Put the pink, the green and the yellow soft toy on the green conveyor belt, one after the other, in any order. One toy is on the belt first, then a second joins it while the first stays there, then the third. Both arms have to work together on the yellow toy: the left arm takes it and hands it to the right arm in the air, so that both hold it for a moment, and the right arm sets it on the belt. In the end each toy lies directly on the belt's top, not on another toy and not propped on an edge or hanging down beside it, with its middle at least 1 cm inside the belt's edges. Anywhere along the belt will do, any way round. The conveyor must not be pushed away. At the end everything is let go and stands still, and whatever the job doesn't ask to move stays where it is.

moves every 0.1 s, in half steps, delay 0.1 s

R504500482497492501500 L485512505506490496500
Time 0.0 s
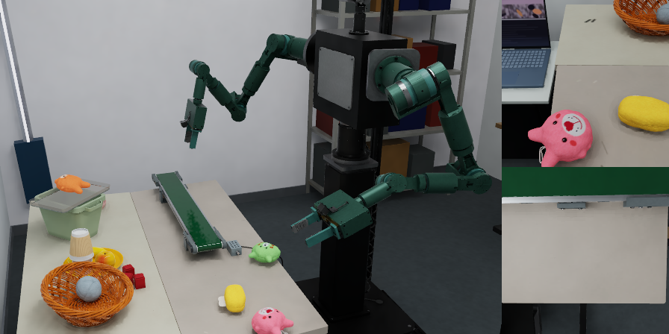C521 R437686791480598492467501594080e487662829 L532680577413536467465501594080e662661628

R509498463497486503500 L467516507511478493500
R519498432494474504500 L441534516519460488500
R524498406492462505500 L421550522528446483500e309554613
R532500384492454505500 L403556530533438480500e287542562
R537500371489450507500 L399558525532434478500
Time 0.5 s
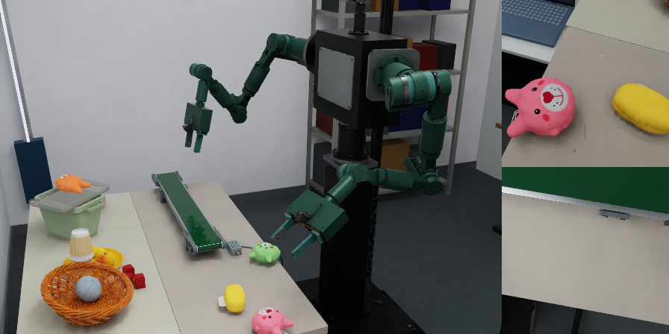C521 R442687776481597484447503585080e487663825 L520693582434555450436492576080e632669646

R537498366487448506500e496496458 L397556526532432478500
R538498367489448507500e493492457 L398556528532432478500e269476474
R538498369489448507500 L404550522529438479500e288452462
R538498367487448506500 L410544518528442481500
R538496367487448506500 L434528512520458486500
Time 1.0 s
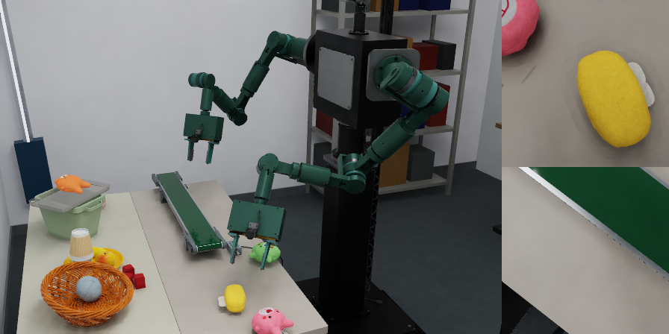C521 R452688742488594467414507550080e487661812 L495712591483582445403496523080e577667644

R539496365489448507500 L453512506514474492500
R539496365489448507500 L477504498505486498500e460480464
R538496367487448506500 L492496493e490500469
R538494367488448504500 L499496491
R540494368488448504500 L498494493
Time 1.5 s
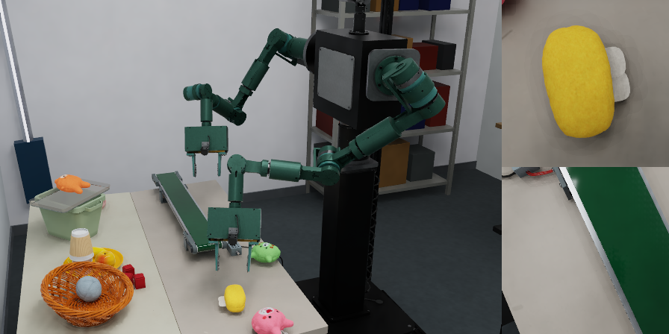C521 R462689708504590457400505503080e486656795 L488716593497587451400500506080e558658637

R536492379489454507500 L498494493
R533492395490462505500 L498494493
R521490425492472504500 L500496496e502506477
R514490450495482502500 Le502506473
R508492473496490500500
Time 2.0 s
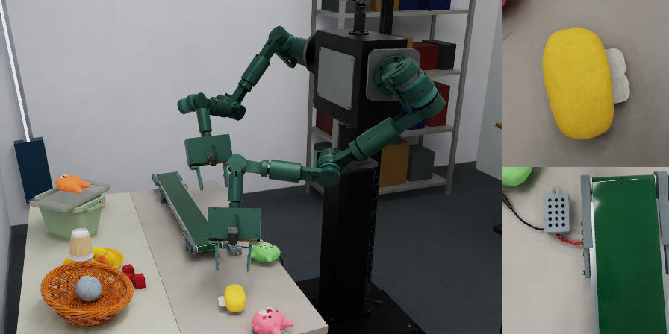C521 R470690683517587454405502468080e485647778 L488715592497587451400500506080e558658635

R502492488
R500492496
R500492496
R500492496
R499496497
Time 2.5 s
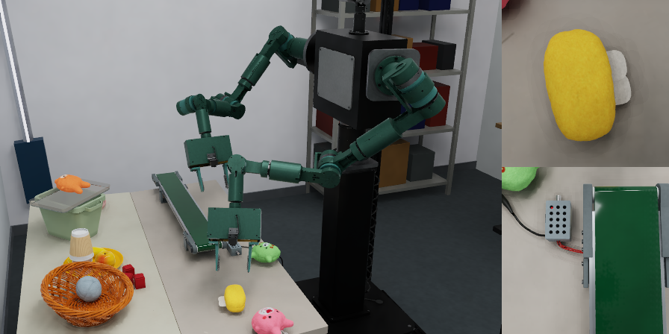C521 R471690681518587454406502465080e485645776 L488715592497587451400500506080e558659634

hold
hold
hold
L502518507508490501500
L503536514515480501500
L502558511513484500500
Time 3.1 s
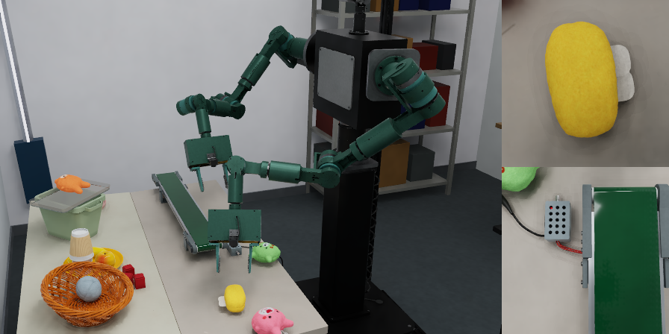C521 R471690681518587454406502465080e485645776 L488718593500589454400500500080e558658633

L501576509509490499500
L501564503
L500544500e499502480
L497532501e500502483
L500526500
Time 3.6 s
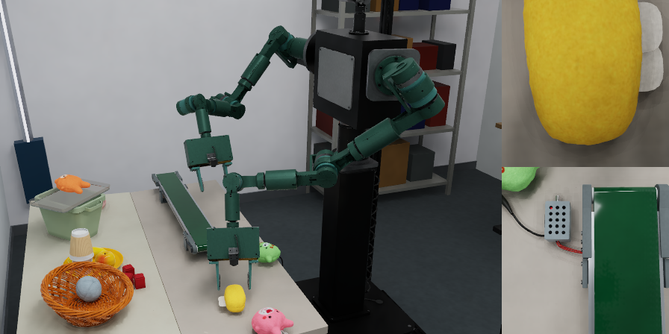C521 R471690681518587454406501465080e485645776 L488732595503591459400500493080e555657630

L500516500500500500460
L501508498500500500460
L501502498500500500460
L498500499500500500460
L500500500500500500460
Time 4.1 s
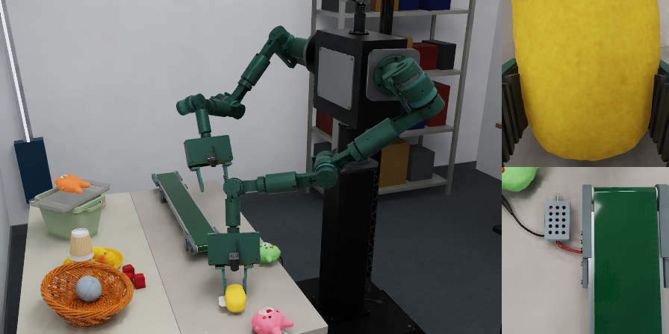C521 R471690681518587454406501465080e485645776 L489736595503591459400501493049e555657629

L500500500500500500460
L500500500500500500460
L498486512500500500506
L495470524
L492456538499522502500
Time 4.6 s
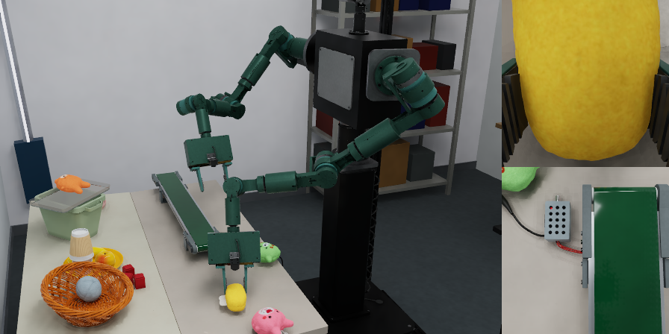C521 R471690681518587454406501465080e485645776 L489734596504591459400501492050e556658630

L490446545499542502500
L495448547500560500500
L494446545500572500500e559540490
L495450547500576500500e553536471
L495454547499576497500
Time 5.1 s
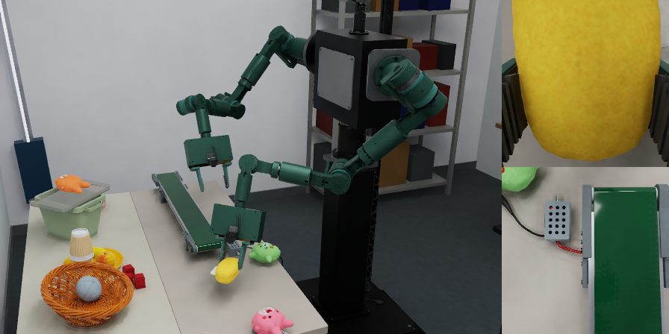C521 R471690681518587454406501465080e485645776 L485719608482591463409499542050e567664633

L494458551500576500500
L491464554500576500500
L491472559500576500500e517512449
L490478562502576501500e509508441
L491486565500576500500
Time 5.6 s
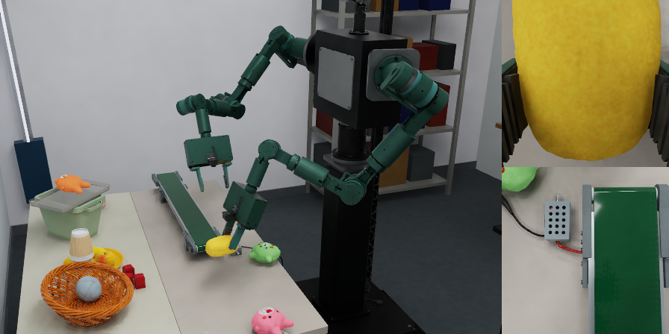C521 R471690681518587454406501465080e485645776 L483709623462591484461499592050e574669624

L489488571500576500500
L489490571500578500500
L487488570502576501500
L489488571502576501500
L488488572500576500500
